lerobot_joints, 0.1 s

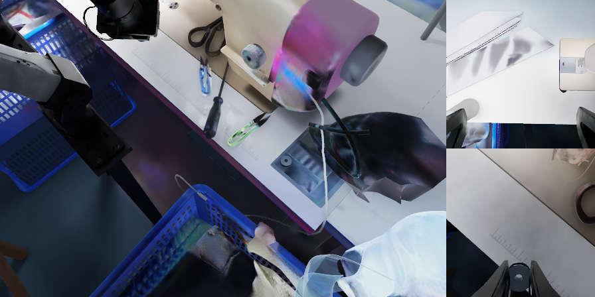R joints -8 57 35 -52 -21 -45, 199 -127 83, 32 32 -89, 65 -76 -3, 19. L joints 14 77 97 -83 5 10, 274 211 297, 45 1 -89, 4 -100 0, 98. Camera -27 -598 559, 30 33 -89, 71 -70 -2
{"right_j1.pos": -7.7, "right_j2.pos": 56.6, "right_j3.pos": 35.3, "right_j4.pos": -51.6, "right_j5.pos": -21.0, "right_j6.pos": -45.2, "right_grip.pos": 20, "left_j1.pos": 13.9, "left_j2.pos": 76.9, "left_j3.pos": 96.8, "left_j4.pos": -83.5, "left_j5.pos": 5.5, "left_j6.pos": 10.4, "left_grip.pos": 100}

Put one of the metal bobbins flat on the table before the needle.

{"right_j1.pos": 5.2, "right_j2.pos": 57.5, "right_j3.pos": 31.9, "right_j4.pos": -42.0, "right_j5.pos": -17.2, "right_j6.pos": -33.9, "right_grip.pos": 15, "left_j1.pos": 13.9, "left_j2.pos": 76.9, "left_j3.pos": 96.8, "left_j4.pos": -83.5, "left_j5.pos": 5.5, "left_j6.pos": 10.4, "left_grip.pos": 100}
